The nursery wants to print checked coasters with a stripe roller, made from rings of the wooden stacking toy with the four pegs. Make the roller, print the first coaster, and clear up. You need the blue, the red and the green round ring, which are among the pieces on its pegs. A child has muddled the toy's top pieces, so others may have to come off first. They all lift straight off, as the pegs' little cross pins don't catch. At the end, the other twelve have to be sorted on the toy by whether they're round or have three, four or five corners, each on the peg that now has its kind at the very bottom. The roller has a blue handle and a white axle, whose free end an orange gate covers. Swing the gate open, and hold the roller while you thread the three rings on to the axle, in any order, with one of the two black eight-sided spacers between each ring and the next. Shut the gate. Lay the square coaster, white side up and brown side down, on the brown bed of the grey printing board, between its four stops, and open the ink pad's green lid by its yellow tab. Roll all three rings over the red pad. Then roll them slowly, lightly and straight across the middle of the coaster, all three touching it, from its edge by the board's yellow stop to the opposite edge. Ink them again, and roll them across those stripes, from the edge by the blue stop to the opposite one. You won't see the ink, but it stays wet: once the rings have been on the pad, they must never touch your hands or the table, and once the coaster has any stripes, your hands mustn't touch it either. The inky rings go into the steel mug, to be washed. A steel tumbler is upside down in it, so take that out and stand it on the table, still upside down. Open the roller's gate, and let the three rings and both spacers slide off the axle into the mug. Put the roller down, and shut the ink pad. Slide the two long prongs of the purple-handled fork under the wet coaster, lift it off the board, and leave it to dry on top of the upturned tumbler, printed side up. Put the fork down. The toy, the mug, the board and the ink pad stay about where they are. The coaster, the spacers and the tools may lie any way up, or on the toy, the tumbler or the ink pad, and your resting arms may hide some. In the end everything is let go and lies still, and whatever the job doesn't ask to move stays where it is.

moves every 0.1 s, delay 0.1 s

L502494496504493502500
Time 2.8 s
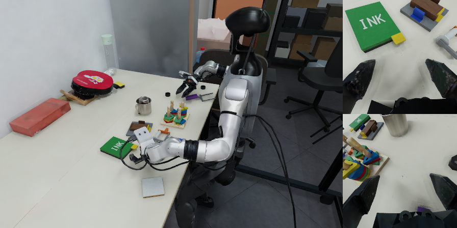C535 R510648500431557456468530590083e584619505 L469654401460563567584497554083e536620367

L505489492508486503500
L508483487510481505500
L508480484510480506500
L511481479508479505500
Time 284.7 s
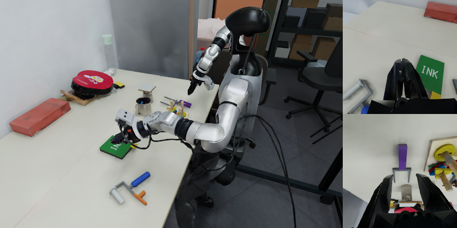C535 R524639491465593513465500406039e568569513 L447628386411546502502501600001e528602362

hold
hold
hold
hold
hold
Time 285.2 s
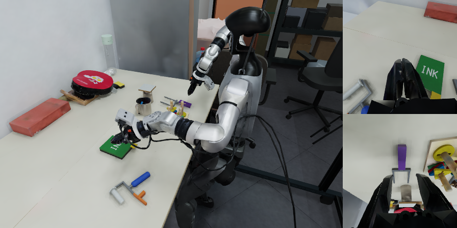C535 R524639491465593513465500406039e568569513 L447628386411546502502501600001e528602362

L500500500500500500538
L500500500500500500539
L499500500500500500524
L500500500500500500505
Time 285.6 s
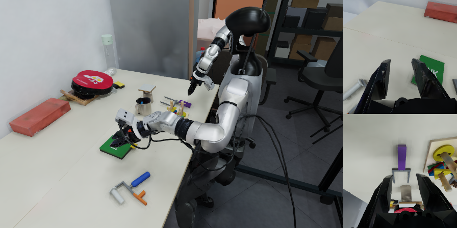C535 R524639491465593513465500406039e568569513 L447628386411546502502501600037e528602362

hold
hold
hold
hold
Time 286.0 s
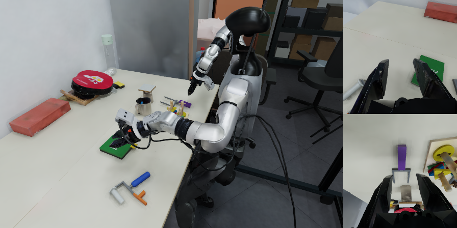C535 R524639491465593513465500406039e568569513 L447628386411545502502501600040e528602362

hold
hold
hold
hold
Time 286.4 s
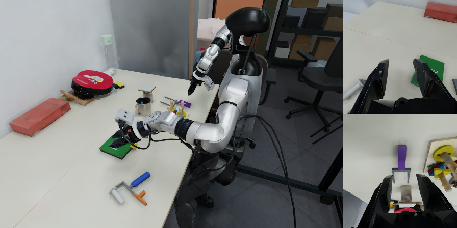C535 R524639491465593513465500406039e568569513 L447628386411545502502501600040e528602362

hold
hold
hold
hold
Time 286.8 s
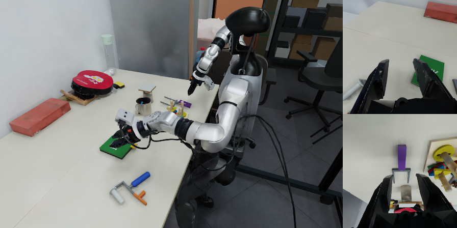C535 R524639491465593513465500406039e568569513 L447628386411545502502501600040e528602362

done
